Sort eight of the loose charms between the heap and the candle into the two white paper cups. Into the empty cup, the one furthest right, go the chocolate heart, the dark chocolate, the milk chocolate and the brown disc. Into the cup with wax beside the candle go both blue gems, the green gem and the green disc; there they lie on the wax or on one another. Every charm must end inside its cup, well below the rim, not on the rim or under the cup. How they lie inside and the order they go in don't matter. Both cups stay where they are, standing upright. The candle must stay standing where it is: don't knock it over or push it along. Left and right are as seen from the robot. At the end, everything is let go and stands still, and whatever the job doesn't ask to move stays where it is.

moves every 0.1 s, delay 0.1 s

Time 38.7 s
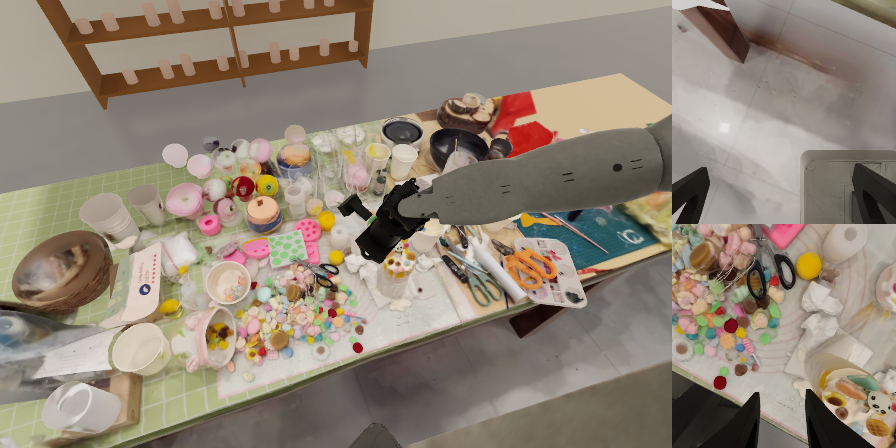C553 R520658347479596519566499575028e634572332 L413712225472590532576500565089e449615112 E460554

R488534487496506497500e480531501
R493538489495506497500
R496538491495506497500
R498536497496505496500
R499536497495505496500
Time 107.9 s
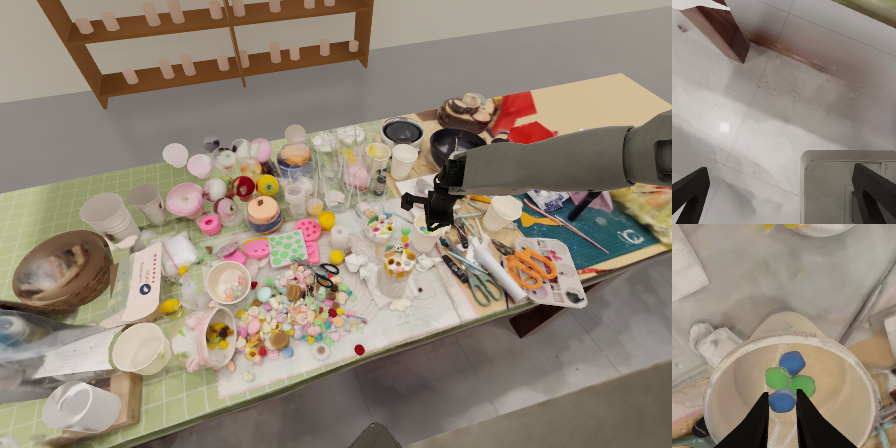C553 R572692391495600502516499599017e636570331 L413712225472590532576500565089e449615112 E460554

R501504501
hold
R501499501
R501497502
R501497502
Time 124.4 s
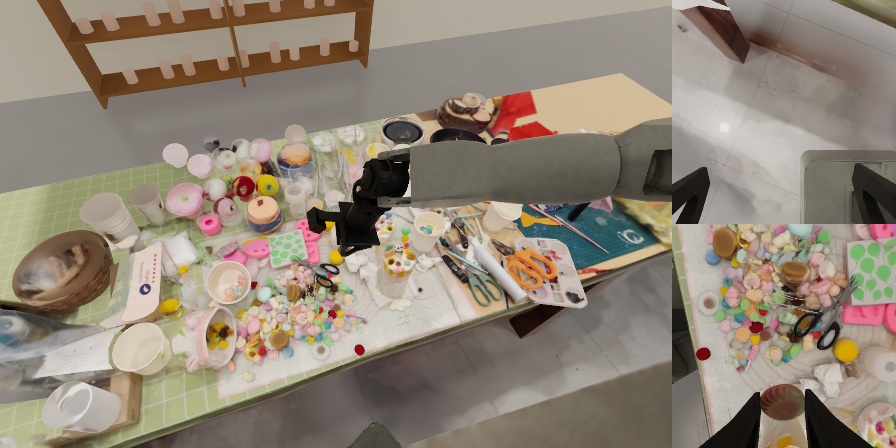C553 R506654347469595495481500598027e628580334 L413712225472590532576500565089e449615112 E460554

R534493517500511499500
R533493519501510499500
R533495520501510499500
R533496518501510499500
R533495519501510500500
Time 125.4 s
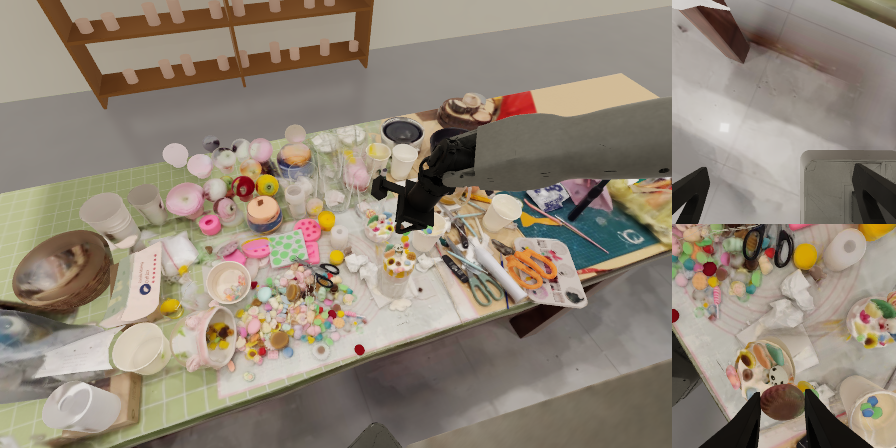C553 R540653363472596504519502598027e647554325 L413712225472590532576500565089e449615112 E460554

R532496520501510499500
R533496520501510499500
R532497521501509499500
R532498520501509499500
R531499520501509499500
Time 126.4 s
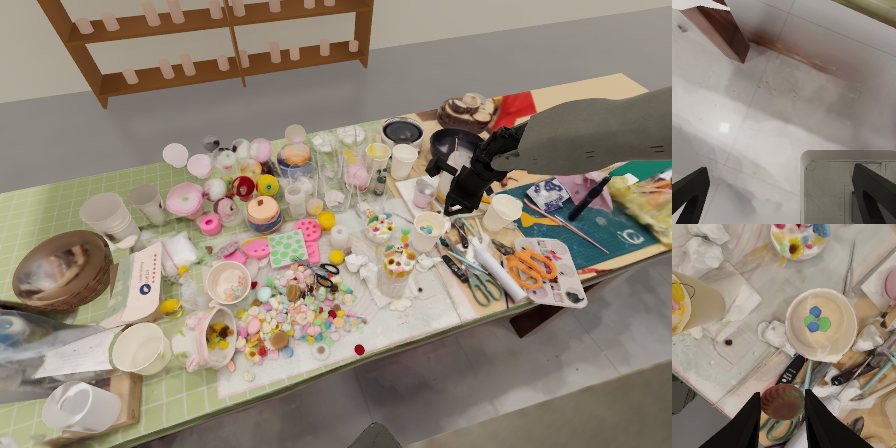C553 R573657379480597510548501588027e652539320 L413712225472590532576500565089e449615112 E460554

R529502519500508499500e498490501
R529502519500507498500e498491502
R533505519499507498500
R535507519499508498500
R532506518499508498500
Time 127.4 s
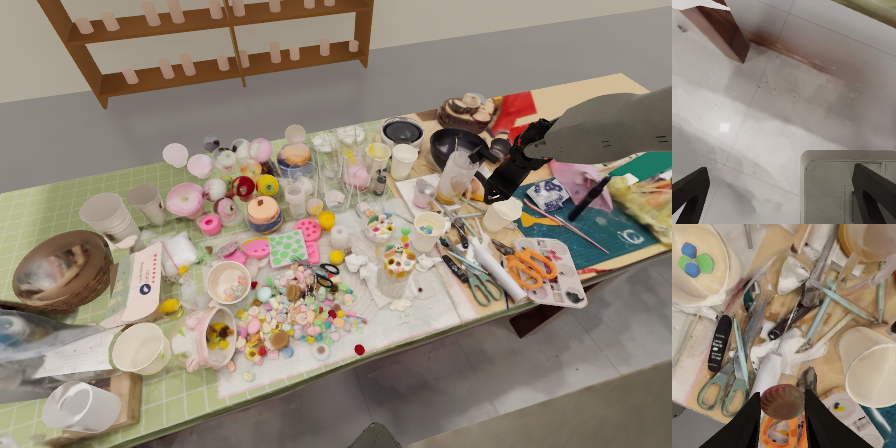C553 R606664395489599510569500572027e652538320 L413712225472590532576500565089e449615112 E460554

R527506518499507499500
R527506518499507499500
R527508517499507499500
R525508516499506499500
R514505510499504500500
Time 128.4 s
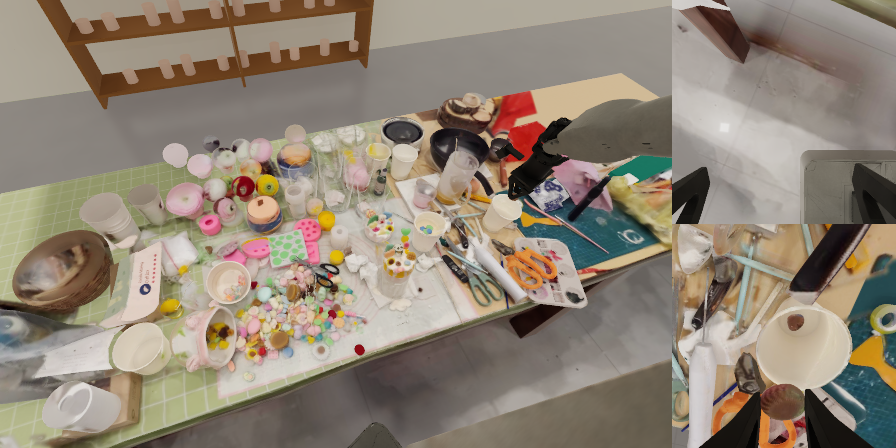C553 R629673406495600508580500560027e650549322 L413712225472590532576500565089e449615112 E460554

R502503506
R501503506501501501500
R500503506
R500503506
R500503505
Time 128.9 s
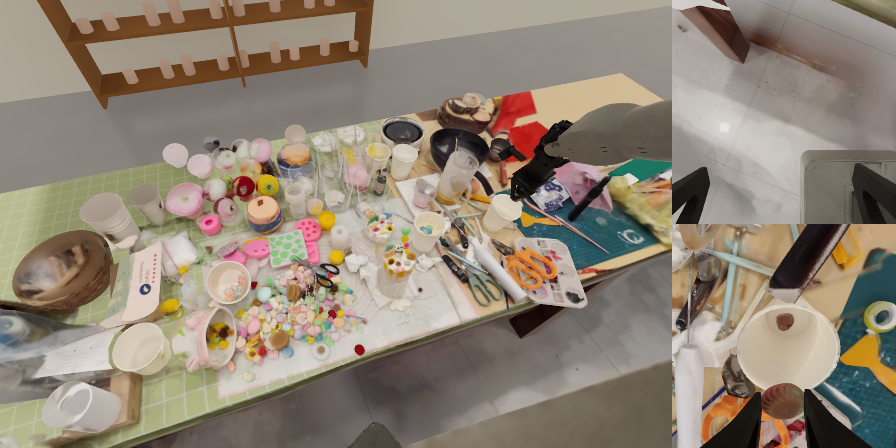C553 R632676408495600507581499559025e650552322 L413712225472590532576500565089e449615112 E460554

R499502505
R497500504500500501490
R496498504500500501495
R500500500500500500492
R500500500500500500493
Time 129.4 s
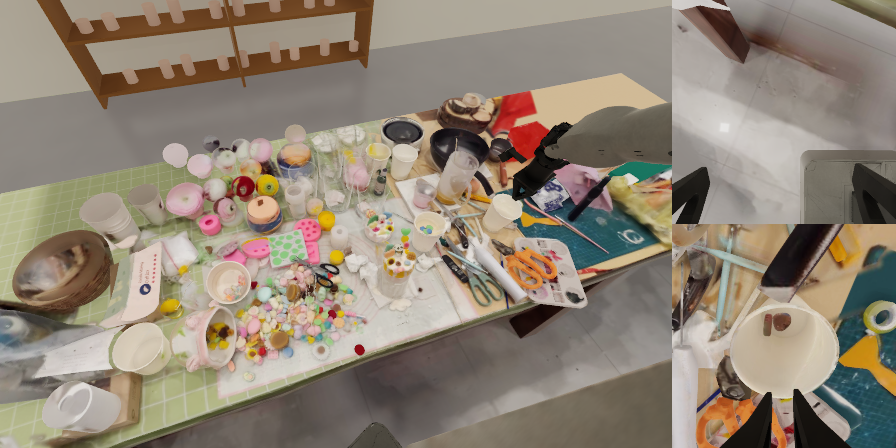C553 R633678408495600507581500559013e649554323 L413712225472590532576500565089e449615112 E460554

R499499501500500500494
R497497503501500501495
R496497504
R496497504
R496497504
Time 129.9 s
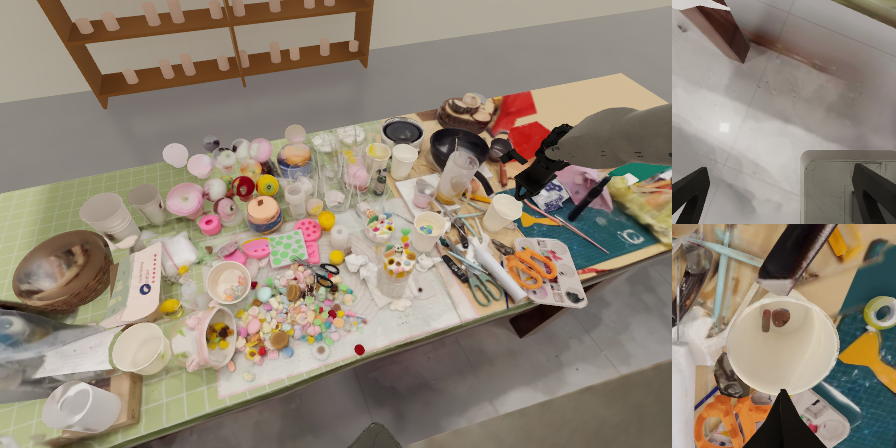C553 R634678407496600506581500559000e649553322 L413712225472590532576500565089e449615112 E460554

R489489500501500501530
R482482496501500501530
R474479491500499501522
R474476492501499500505
R469479492502499501500
R466483490502499502500
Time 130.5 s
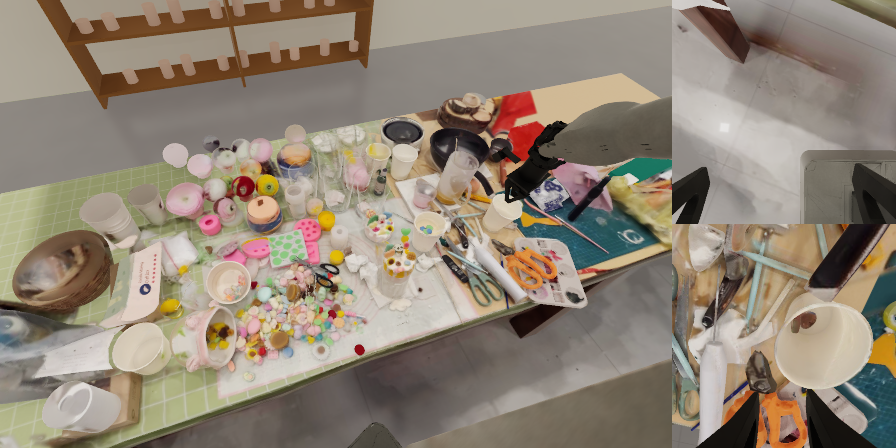C553 R624673403495600507580500559029e651547322 L413712225472590532576500565089e449615112 E460554

R465486490502499502500
R465487489502499502500
R465487489502499502500
R465486489502499502500
R465487490502498502500
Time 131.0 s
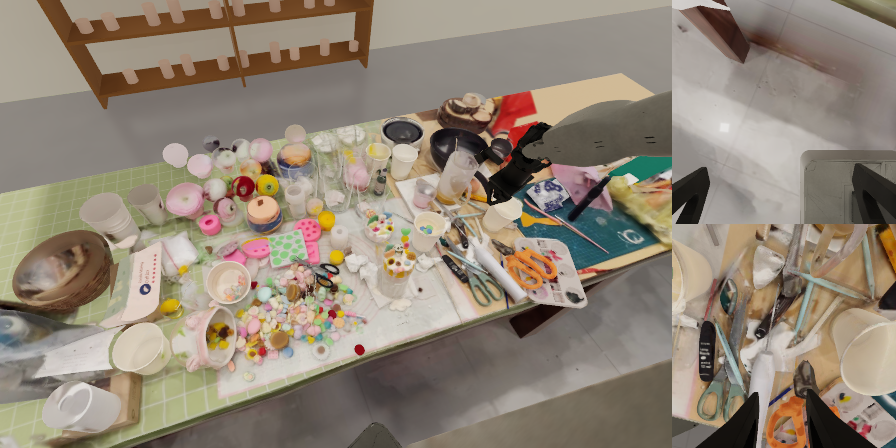C553 R609668397493599509580500560029e652542321 L413712225472590532576500565089e449615112 E460554

R465487489502498502500
R465487489502499502500
R465487489502499502500
R465487490502499502500
R465488489502499502500e497495503
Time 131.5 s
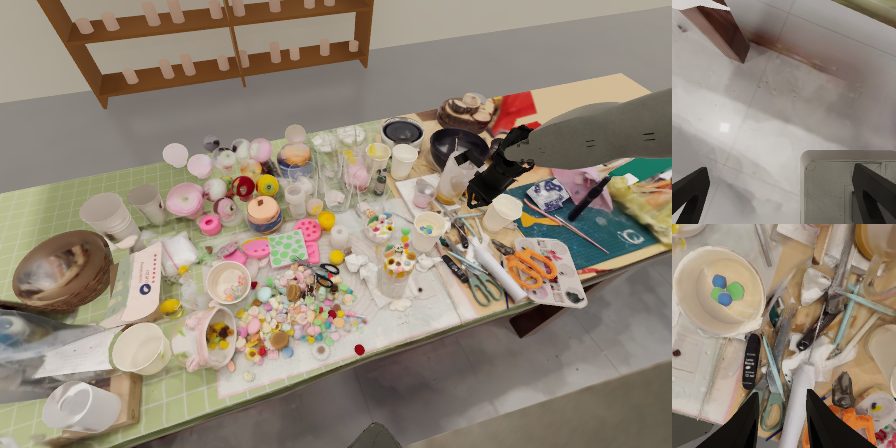C553 R591664390490599513579500562029e652540320 L413712225472590532576500565089e449615112 E460554

R465488488502498502500e497496504
R466491484502498501500
R467494480
R468493484501499502500
R463491486502498503500
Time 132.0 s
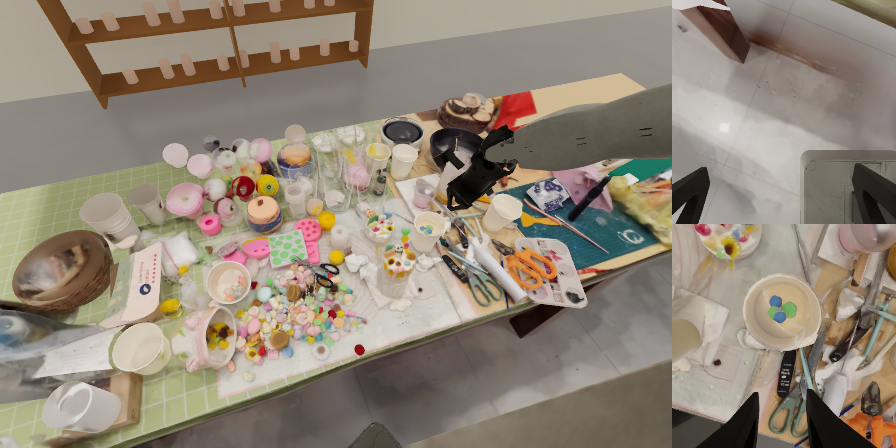C553 R576659383488598516578499563029e651541322 L413712225472590532576500565089e449615112 E460554

R462488488502498503500
R461489488502499503500
R462490488502499503500
R462492486501498503500
R462491487501497502500
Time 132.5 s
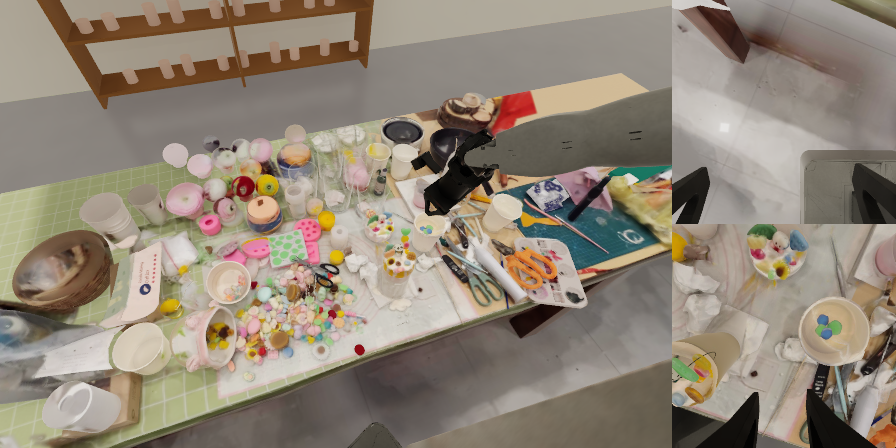C553 R559655377485597519577499564029e649546323 L413712225472590532576500565089e449615112 E460554

R461491487502497502500
R460492486501498503500
R461494485501497503500
R462495486501497502500
R461495486501497502500
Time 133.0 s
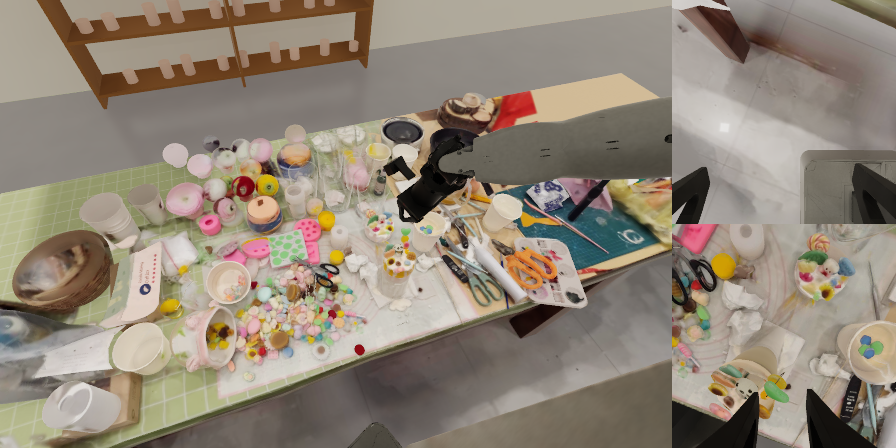C553 R543653370483596521574499567029e645557326 L413712225472590532576500565089e449615112 E460554

R459495485501496503500
R460498485501496503500
R461501486500496502500
R463507487500496502500
R463511487500496502500
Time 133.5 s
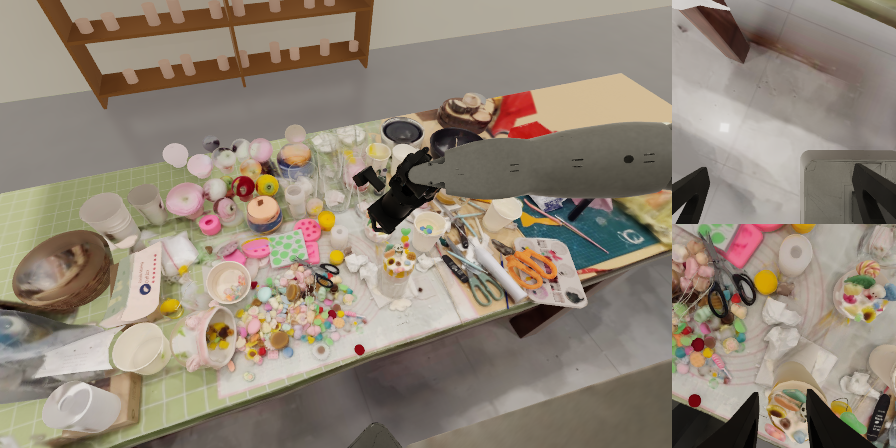C553 R526654363479596521570499571029e638572328 L413712225472590532576500565089e449615112 E460554

R469518489500496501500
R472523489499496500500
R476527491498497499500
R478527493499498500500
R481529495499498500500e479515506
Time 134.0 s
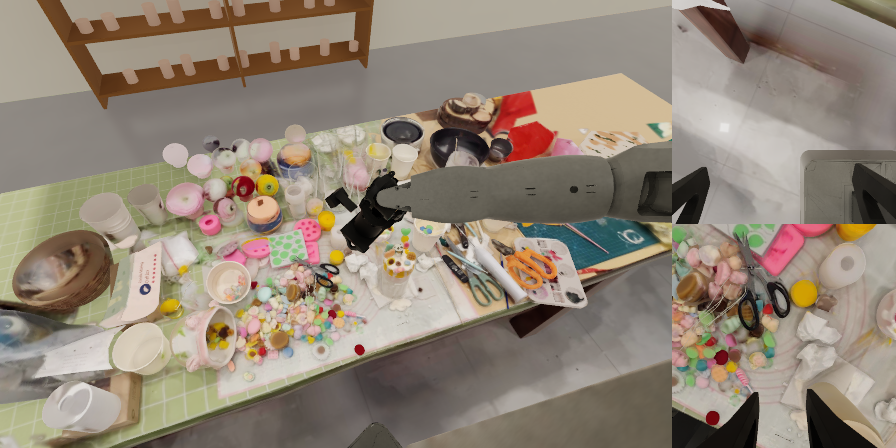C553 R513665358479596519566500575029e628588329 L413712225472590532576500565089e449615112 E460554

R484531494498498499500e479511507
R483529499499498499500
R481525505501498500500
R481527499499498500500
R485532494498498499500e478513504
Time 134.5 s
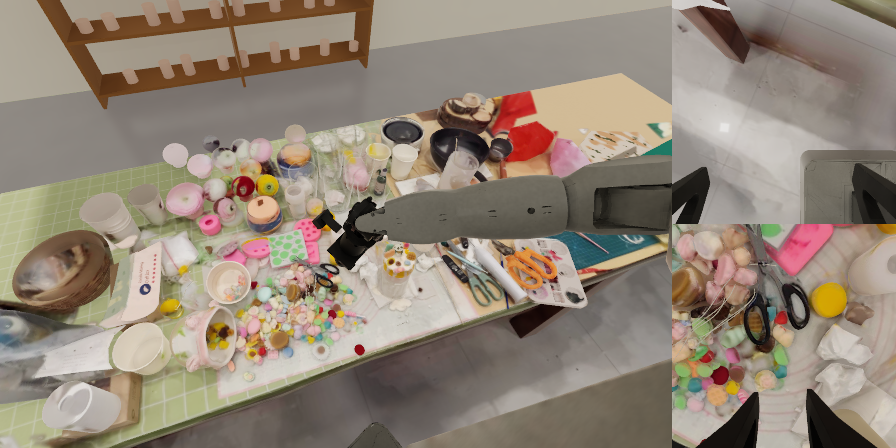C553 R507681356480597517563499578029e619596330 L413712225472590532576500565089e449615112 E460554

R488532494498498498500e479509505
R487522501
R485511507
R490511504
R495512500499499500500e491498506
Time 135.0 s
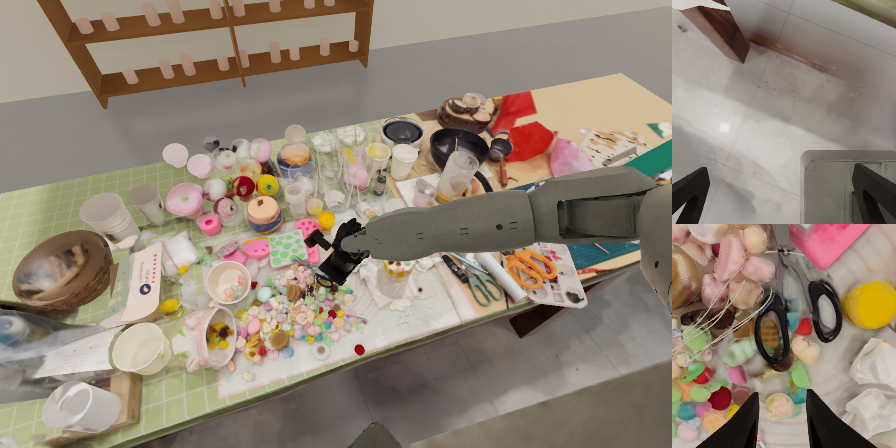C553 R502695353483597514561500579029e611602331 L413712225472590532576500565089e449615112 E460554

R498512500e492495507
R496505505
R492498509
R494500506
R497504502
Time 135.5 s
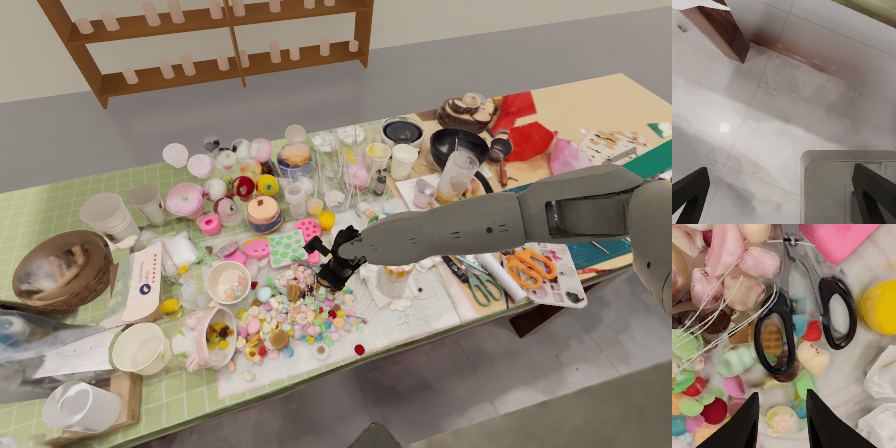C553 R502701352483598513560500580029e608602332 L413712225472590532576500565089e449615112 E460554

R498505501e495495506
R498505500e494494507
R496500503
R494494509
R495494506
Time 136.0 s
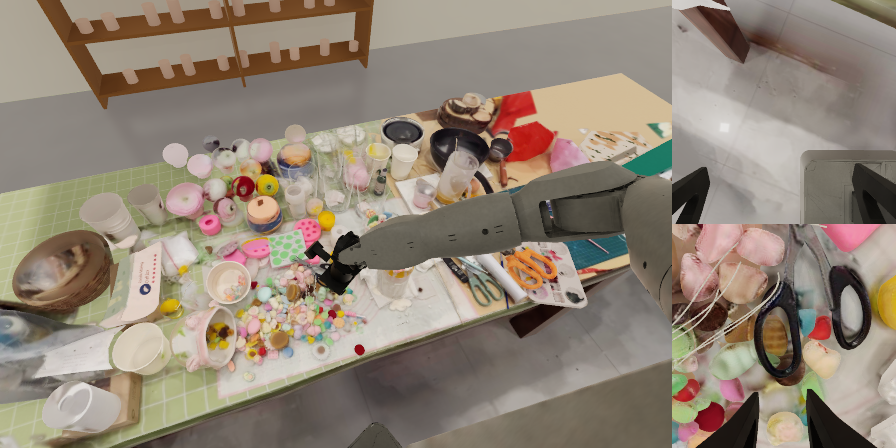C553 R503705352484598512560500580029e607602333 L413712225472590532576500565089e449615112 E460554

R496496503
R497497502
R498497501
R498497501
R499498501
R499499501
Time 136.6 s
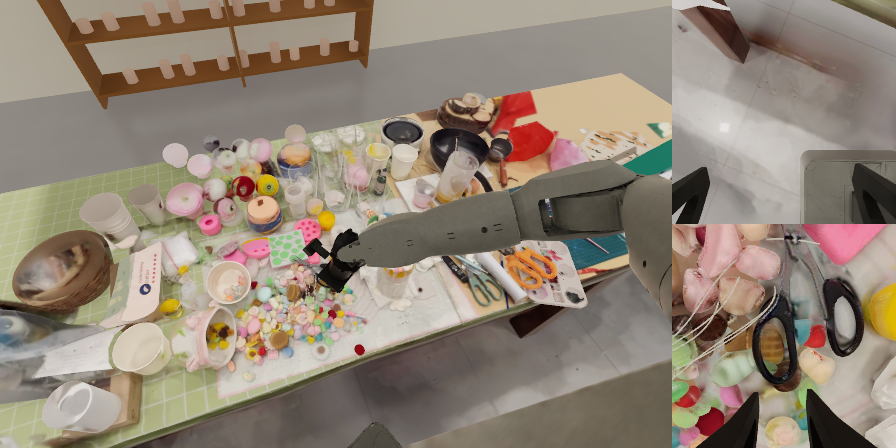C553 R502704353483598513560500580029e607602333 L413712225472590532576500565089e449615112 E460554

R500499501
hold
R503506499
R506511498
R508512497
R507514495
R505514495
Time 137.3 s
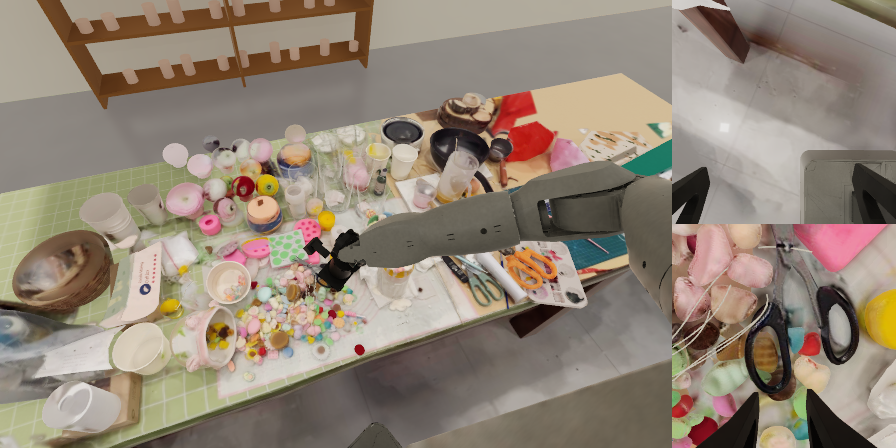C553 R502706354482597514561500579029e606602333 L413712225472590532576500565089e449615112 E460554

R503512496
R502510496e495498503
R503508497e495497504
R502507499
R498504503
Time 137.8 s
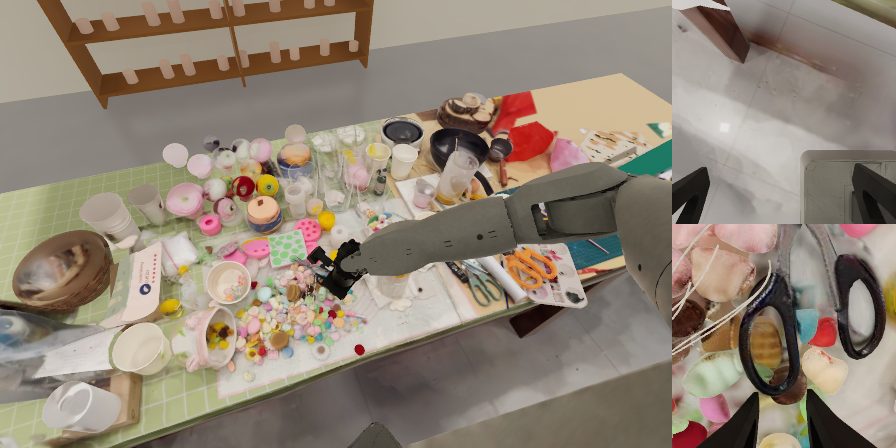C553 R504712352483598513560500580029e605603333 L413712225472590532576500565089e449615112 E460554

R499504501
R500502499
hold
R502501499
R502501499
hold
R501501500
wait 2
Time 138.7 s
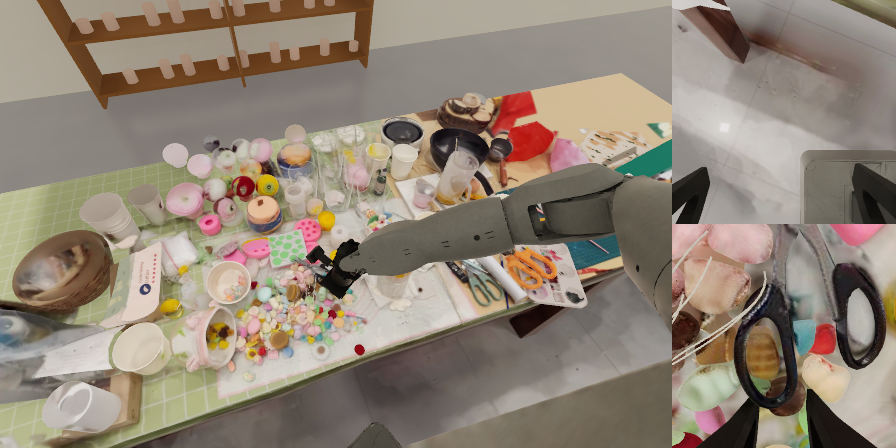C553 R503713352483598513561500580029e604603333 L413712225472590532576500565089e449615112 E460554

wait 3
R500500500500500500495
R500500500500501500495
R500500500500501500492
R501500500500500499492
R501500500500500499492
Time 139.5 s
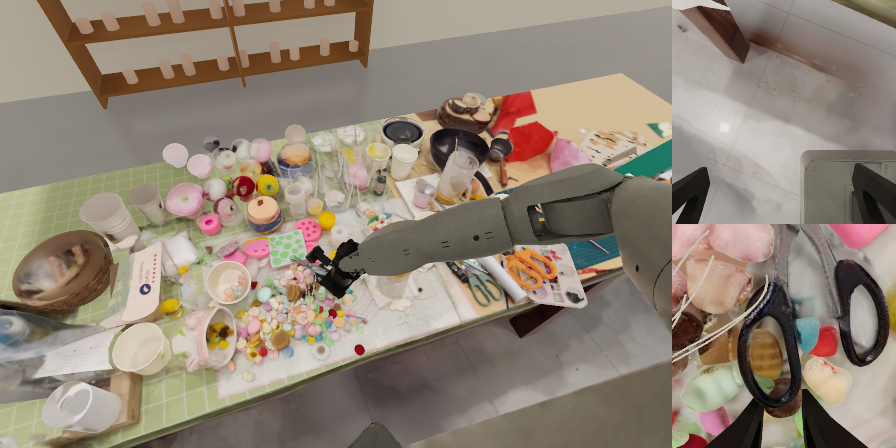C553 R503713352482598513561500580023e604603333 L413712225472590532576500565089e449615112 E460554

R501500500500500500495
R500499500500500500495
R501499500500500500506
hold
hold
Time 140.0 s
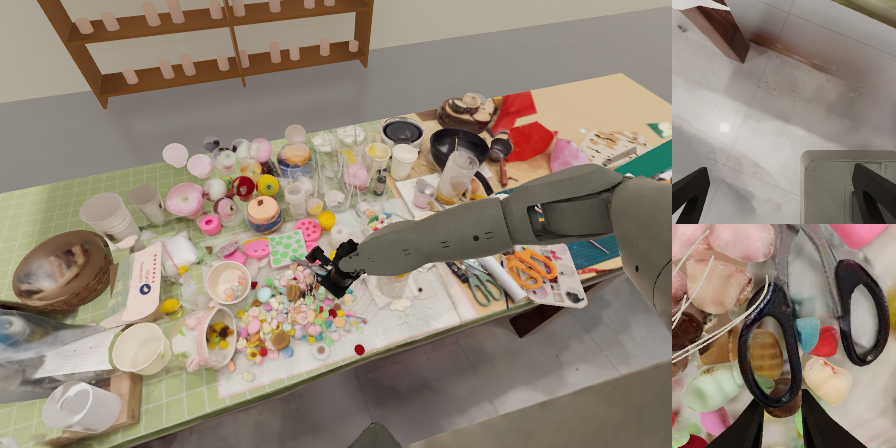C553 R503713352482598513561500579023e604603333 L413712225472590532576500565089e449615112 E460554

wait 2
R506497494
R512495488
R510483490
R506474497
R502457502501501501500
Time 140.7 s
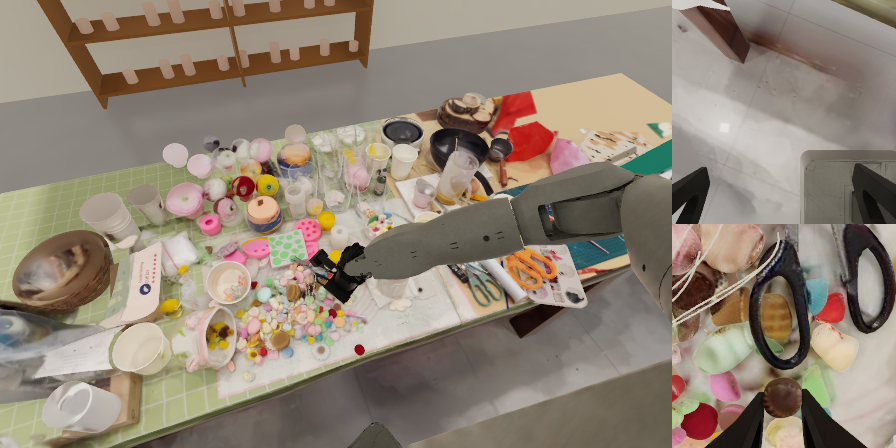C553 R506710348483598513561500580023e608601333 L413712225472590532576500565089e449615112 E460554

R497442505502502502500
R497434506503503503500
R499435506503503503500
R502438503502502503500
R503439503502502503500
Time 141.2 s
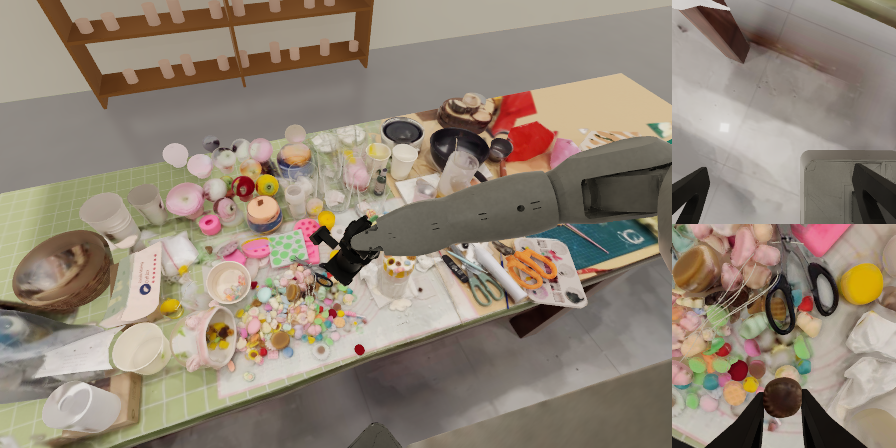C553 R506683348481597516564501577023e617590335 L413712225472590532576500565089e449615112 E460554

R510439508503503502500
R516441512503504502500
R524454515502504501500
R528466516502503500500
R531478516501503500500
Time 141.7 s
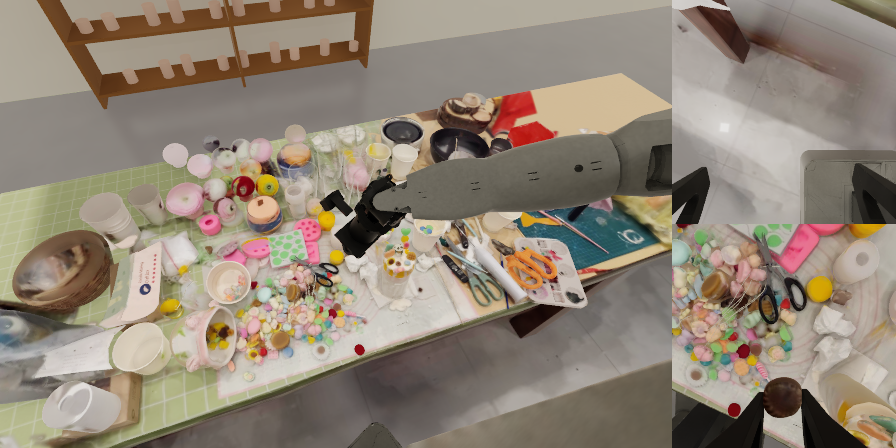C553 R512657352478596520569501573023e628576335 L413712225472590532576500565089e449615112 E460554

R532485515500503500500
R534490516500503499500
R534493516500503499500
R534496516500503499500
R535498517500503498500
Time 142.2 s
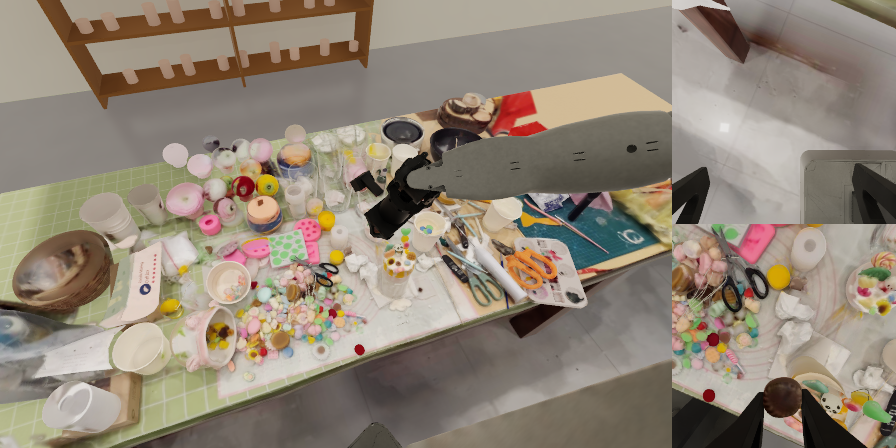C553 R527652359479596520572501569023e639564331 L413712225472590532576500565089e449615112 E460554

R536500517499502498500
R536501516499502498500
R537501516500503498500
R537503515499503498500
R536503515499502498500
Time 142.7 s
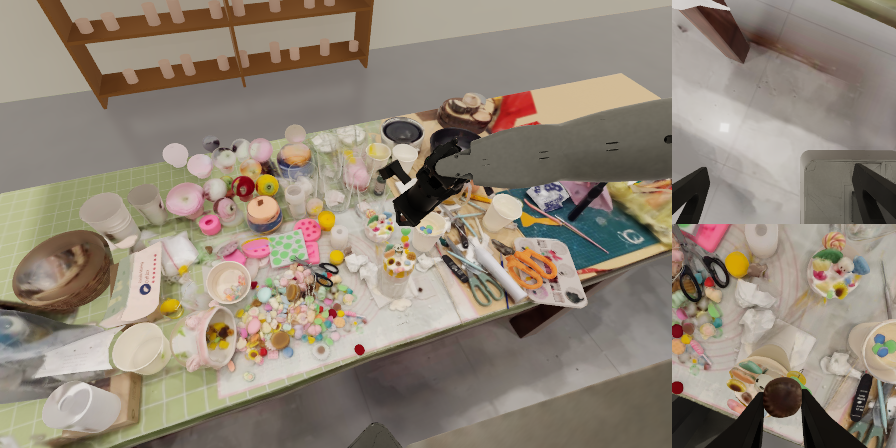C553 R543653368481596519575501567023e646555326 L413712225472590532576500565089e449615112 E460554

R536503516499502498500
R535504514
R536504515499502498500
R536505515499502498500
R535505515499502498500
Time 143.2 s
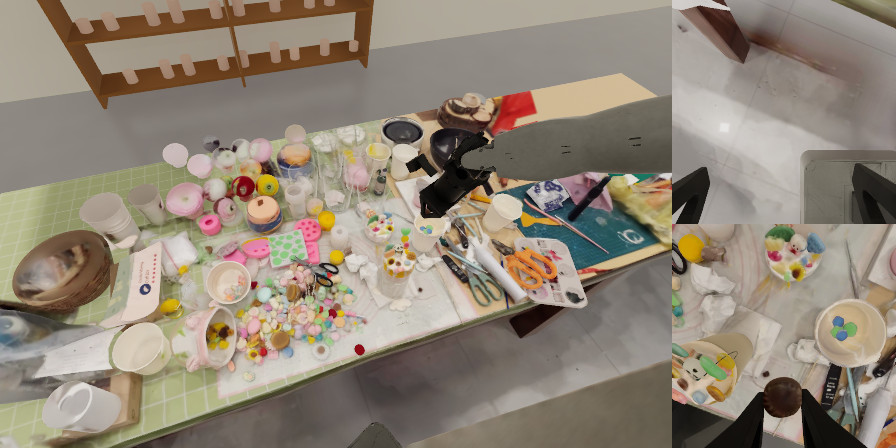C553 R559655375484597518576501565023e651549321 L413712225472590532576500565089e449615112 E460554

R535506514499502498500
R535506514498501498500
R535506514498501498500
R535506515499502498500
R534507514499501498500
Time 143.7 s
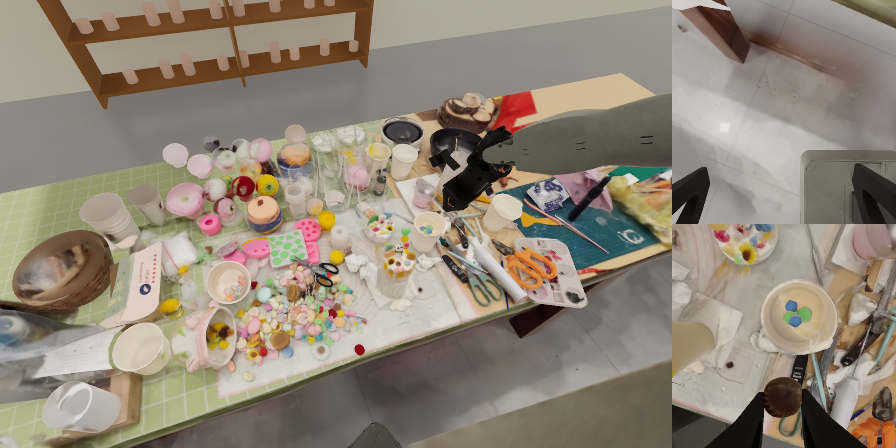C553 R575658383486598515577501563023e653545319 L413712225472590532576500565089e449615112 E460554

R534507514499501498500
R534507514498502498500
R534506514498502498500
R535506514
R534507513499501498500e498494502
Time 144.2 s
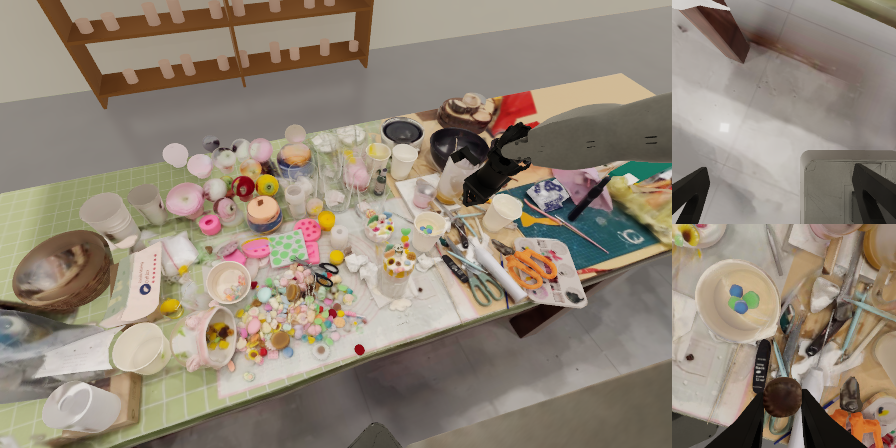C553 R590662390488598513579501562023e654544318 L413712225472590532576500565089e449615112 E460554

R535507513498501498500e497495503
R537509514498501498500
R541511515498502497500
R539511514498502497500
R530509512
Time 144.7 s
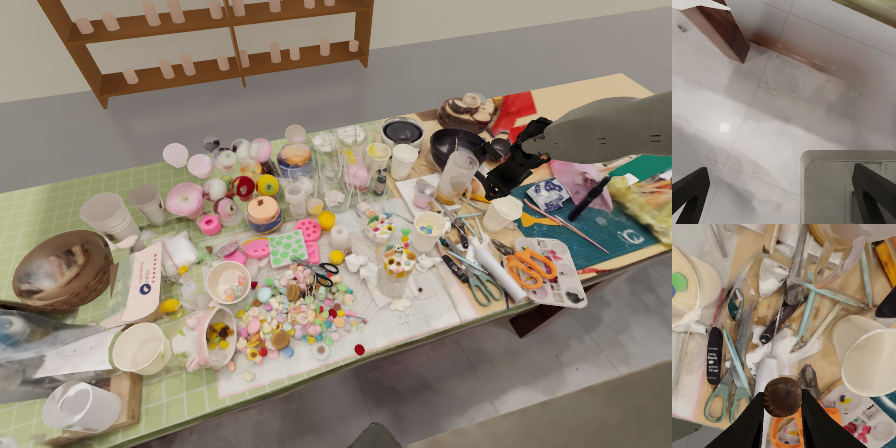C553 R609665398492599511580500560023e653543319 L413712225472590532576500565089e449615112 E460554

R528509512498500499500
R530510512498501498500
R529510513
R517507507
R514509505
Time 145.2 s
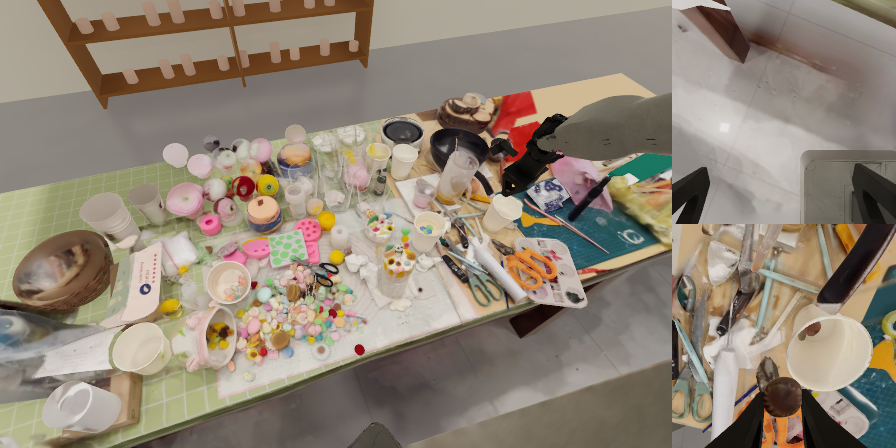C553 R623669405494599509581500559023e652547320 L413712225472590532576500565089e449615112 E460554

R512510506499500500500
R513511506
R510509503
R507507502
R505507502
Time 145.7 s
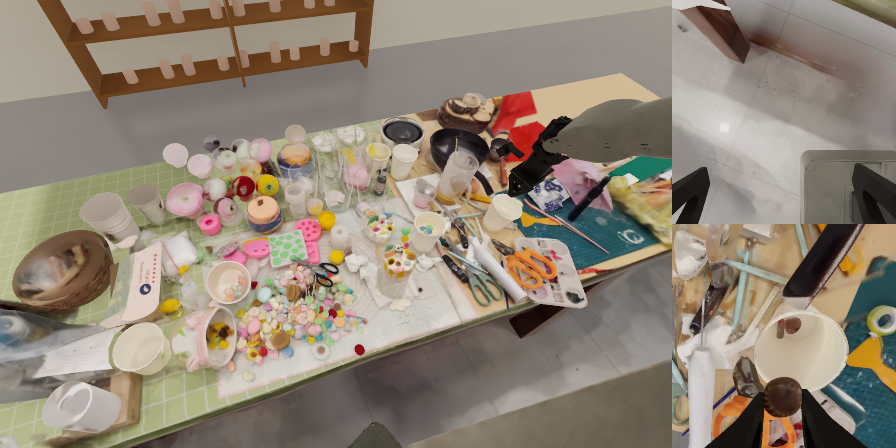C553 R629673408494600508581500558023e651551321 L413712225472590532576500565089e449615112 E460554

R505507502
R504507501
R503507501
R503506501
R502505501
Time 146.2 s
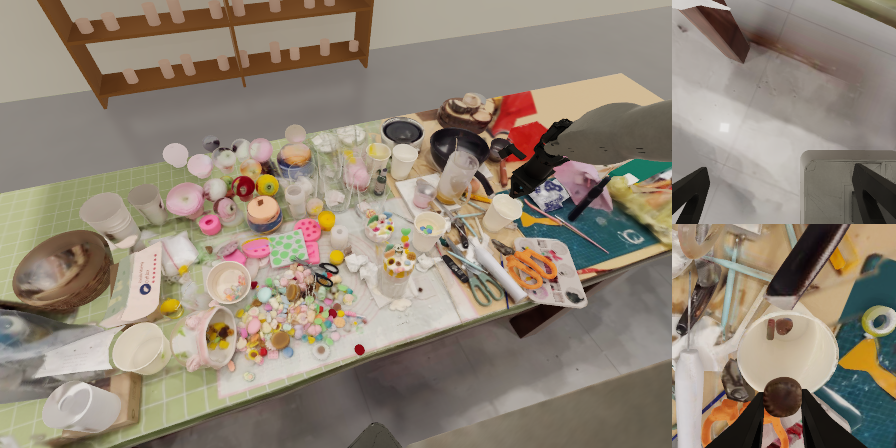C553 R632676409494600508581500558023e650553322 L413712225472590532576500565089e449615112 E460554

R500503500
hold
R498501499
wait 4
R500509499
R500519500499500499500
